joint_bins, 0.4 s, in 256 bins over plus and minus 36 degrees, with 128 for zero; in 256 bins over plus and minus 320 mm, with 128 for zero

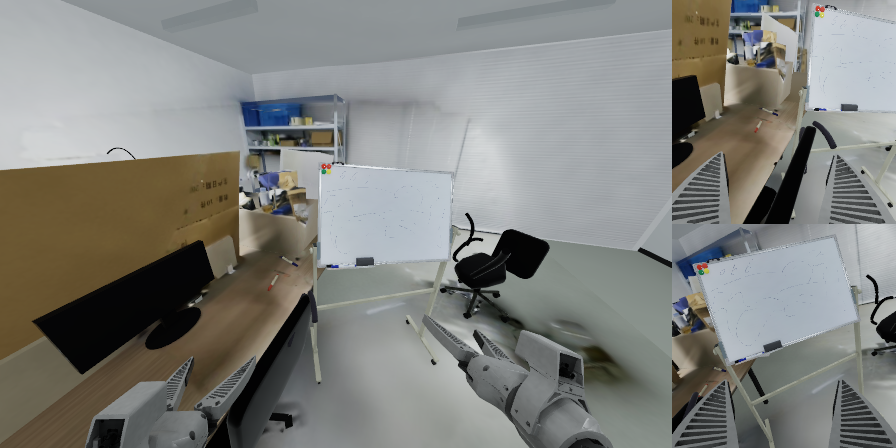R joints -139 -36 19 -166 46 4 -29, 364 -245 278, 94 3 -34, -8 -95 -30, 119. L joints 148 -7 -9 -166 -8 1 -9, 298 263 254, 93 1 -38, 1 -100 2, 119. Base. Head 0 24. Camera 51 27 684, 91 0 -41, 0 -100 0

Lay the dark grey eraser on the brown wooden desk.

128 128 128 128 128 128 128 252 128 128 128 128 128 128 128 252 135 123 128 128 128
